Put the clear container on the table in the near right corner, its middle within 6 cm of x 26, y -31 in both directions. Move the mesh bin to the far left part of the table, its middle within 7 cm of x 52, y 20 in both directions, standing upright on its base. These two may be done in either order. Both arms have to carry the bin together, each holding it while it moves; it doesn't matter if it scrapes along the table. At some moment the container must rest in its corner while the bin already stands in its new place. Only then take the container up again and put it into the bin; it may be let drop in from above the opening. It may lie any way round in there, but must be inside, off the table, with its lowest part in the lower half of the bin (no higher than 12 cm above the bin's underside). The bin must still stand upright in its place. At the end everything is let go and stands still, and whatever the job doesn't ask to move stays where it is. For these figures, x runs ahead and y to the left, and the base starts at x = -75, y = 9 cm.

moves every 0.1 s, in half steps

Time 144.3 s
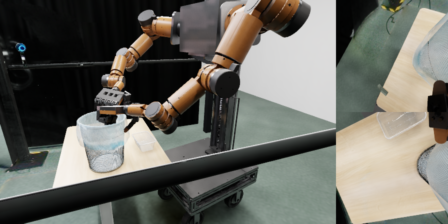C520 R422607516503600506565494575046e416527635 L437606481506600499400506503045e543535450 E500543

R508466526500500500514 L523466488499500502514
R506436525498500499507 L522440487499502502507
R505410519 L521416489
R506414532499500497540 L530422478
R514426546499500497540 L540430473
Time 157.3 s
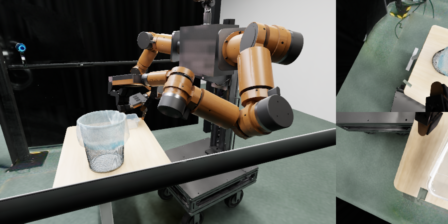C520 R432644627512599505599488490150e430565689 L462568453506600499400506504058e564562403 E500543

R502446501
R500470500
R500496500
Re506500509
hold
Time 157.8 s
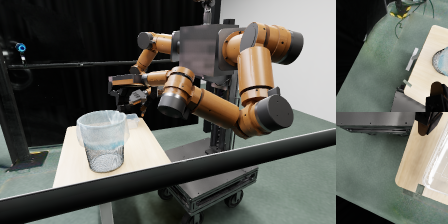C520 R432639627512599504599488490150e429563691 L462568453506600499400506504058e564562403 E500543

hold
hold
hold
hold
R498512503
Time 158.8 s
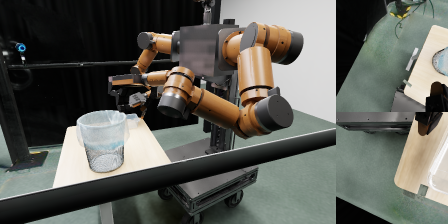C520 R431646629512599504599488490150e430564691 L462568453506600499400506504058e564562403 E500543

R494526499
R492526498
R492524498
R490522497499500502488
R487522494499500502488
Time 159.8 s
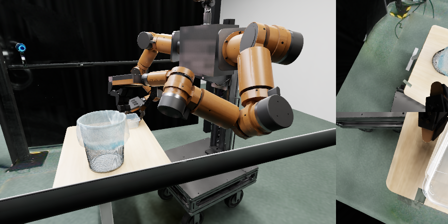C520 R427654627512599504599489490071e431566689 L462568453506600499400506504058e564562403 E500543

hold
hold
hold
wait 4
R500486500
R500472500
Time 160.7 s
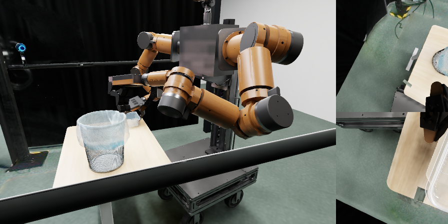C520 R427652627512599504599489490070e430565689 L462568453506600499400506504058e564562403 E500543

R499454495502492501500
R498438487503482502500
R496422476502480501500
R494410468502482501500
R493410458502482504500
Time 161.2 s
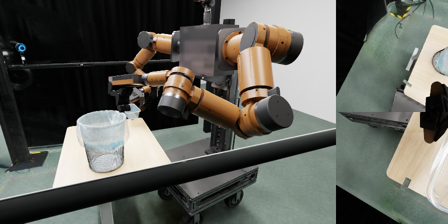C520 R427632621508599509599491506070e420556694 L462568453506600499400506504058e564562403 E500543

R492412451501480503500e470460519
R492416444502480501500e475462522
R489420442502482501500
R490422435501482503500
R487424441501484503500
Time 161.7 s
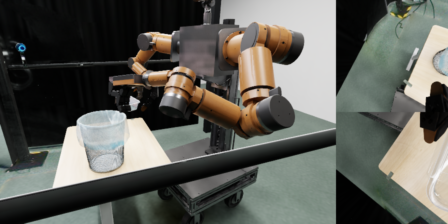C520 R425609603503599513596494528070e425550705 L463568453506600499400506503058e565562403 E500543

R490428435500484500500
R485432437503486499500e745564509
R480430436501488498500e644534452
R487426424496486500500 L502494501
R496452453501490498500
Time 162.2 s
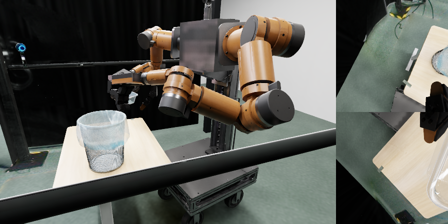C520 R422592587499599515591495542070e458558705 L462566453505600499400505504058e566558405 E500543

R494452455503488499500 L500506500
R492436432503482502500 L500514500
R489426418500480504500 L502514501
R490430417501480503500 L502516501
R488440430502480504500 L500518500
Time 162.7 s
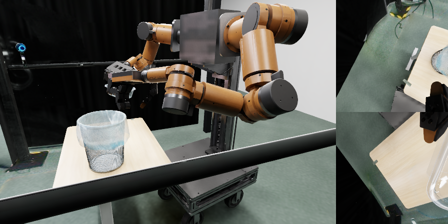C520 R420577568495598518582494557070e436552689 L462565453506600499400506504058e569551409 E500543

R490450438500480504500 L498524499
R494472468501490503500e455472470 L500520500e510498518
R497490493e490480497 L500514500e510496515
L500504500
L501506498
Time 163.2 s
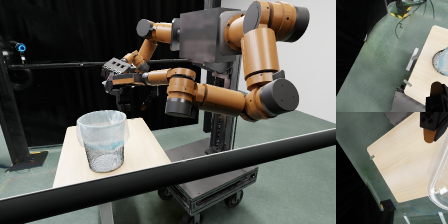C520 R419573562492598518578495562070e426548682 L463567453506600499400506503058e571551411 E500543

L500506500
L500506500
hold
hold
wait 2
R500500493e500500496
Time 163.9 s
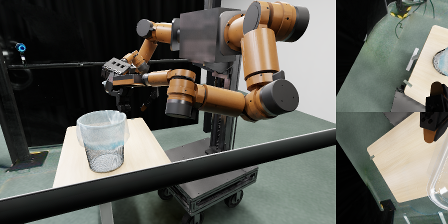C520 R419573562492598518578495562070e425548681 L463568453506600499400506504058e571551411 E500543

R500498474496496502500e495500485
R502496450492492505500e489500472
R502498428490488508500e485500456
R502496412489484510500e481498442
R505494400491482511500e477496430
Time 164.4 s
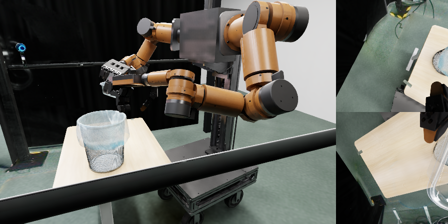C520 R420572544484598508571505570071e422548670 L462568453506600499400506504058e571551411 E500543

R505492391492478514500e475490422
R503492390492476516500e474482419
R504492393495474516500e474476415
R499492397499474518500e474468412
R497492405501474517500e475460413
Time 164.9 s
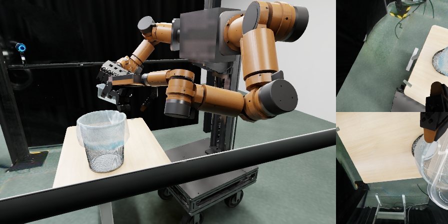C520 R421571517471596499552517584071e416543650 L462568453506600499400506504058e570551411 E500543

R487498417506476518500e481456416
R481490428508480519500e485452421
R471494443510484518500e487450429
R473492456512486514500e491450438
R470490465512490512500e493454446
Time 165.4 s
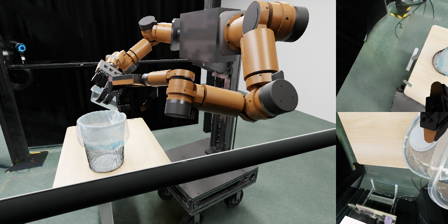C520 R417571499458591501533515593071e412530629 L462568453506600499400506504058e571551411 E500543

R468490476510492511500e497462458
R479490485508496507500e499472471
R486492492504498505500e499484483
R495496497e500494493
hold
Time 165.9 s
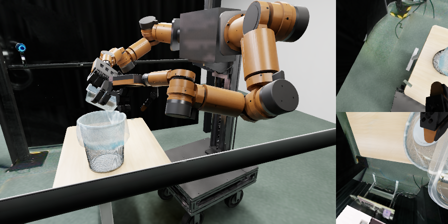C520 R412569495452588504527511596071e411524622 L463568453506600499400506504058e571551411 E500543

hold
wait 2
R502512501
R502524501
R502528501
R502528501
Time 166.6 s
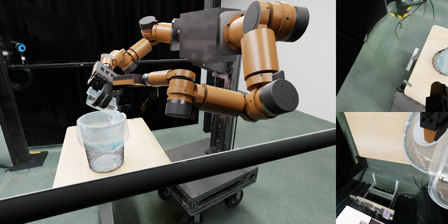C520 R412574495452587504527511596071e414528622 L463568453506600499400506504058e571551411 E500543

R502518501
R502516501
R500524500
R502528501
R503526502
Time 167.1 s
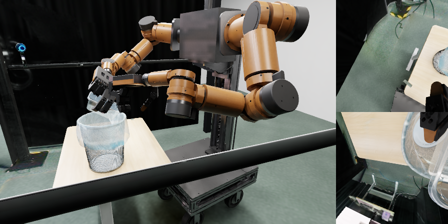C520 R412580495452587504527511596071e418531622 L463568453506600499400506504058e571551411 E500543

R502516501
R502506501501500498540
R500500500500500500540
R500500500500500500539
R500500500500500500527
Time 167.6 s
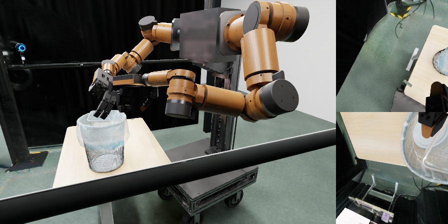C520 R412581496452588504527511596131e419533622 L463568453506600499400506504058e571551411 E500543

R500500500500500500509
hold
hold
hold
R500500500500500500515
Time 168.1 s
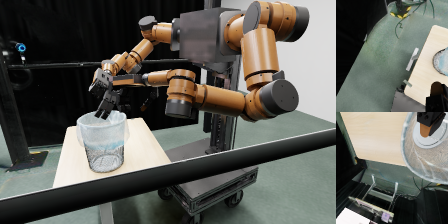C520 R412581496452588504527511596141e419533622 L463568453506600499400506504058e571551411 E500543

R500500500500500500515
hold
hold
hold
hold
R499484502
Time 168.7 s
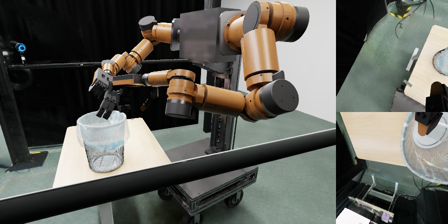C520 R412581496452588504527510596150e418532622 L463568453506600499400506504058e571551411 E500543

R499470502
R495450509502500492500
R494436517504500482500
R485422536504500479500
R484418553504500479500
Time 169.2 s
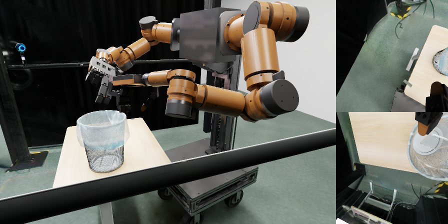C520 R412565502467594507528503596150e407522626 L463568453506600499400506504058e571551411 E500543

R481432554503500480500
R485450552504500479500
R490474529502500489500
R494494506
Re504508498
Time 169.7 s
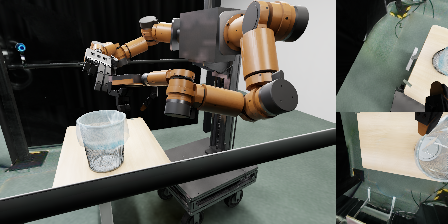C520 R409556511477597509529498596150e400517634 L462568453506600499400506504058e571551411 E500543

hold
hold
hold
hold
hold
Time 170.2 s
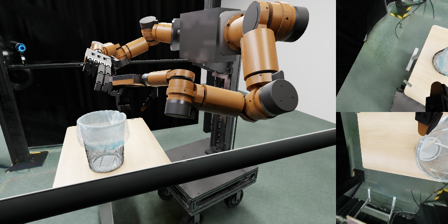C520 R409556511477597509529498596150e400518634 L462568453506600499400506504058e571551411 E500543

hold
hold
hold
hold
hold
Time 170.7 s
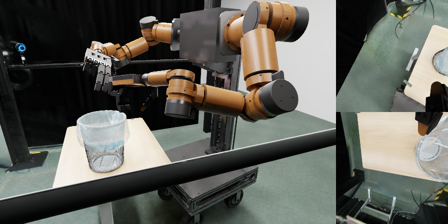C520 R409556511477597509529498596150e401518634 L462568453506600499400506504058e571551411 E500543

hold
hold
hold
hold
hold
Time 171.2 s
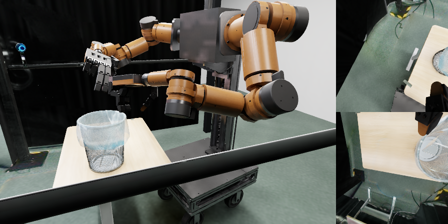C520 R409556511477597509529498596150e401518634 L462568453506600499400506504058e571551411 E500543

hold
hold
hold
hold
hold
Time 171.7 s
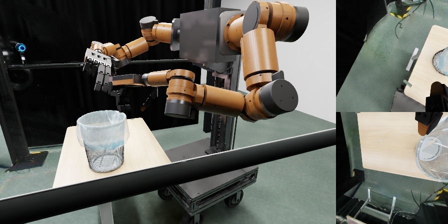C520 R409556511477597509529498596150e401518634 L462568453506600499400506504058e571551411 E500543

done
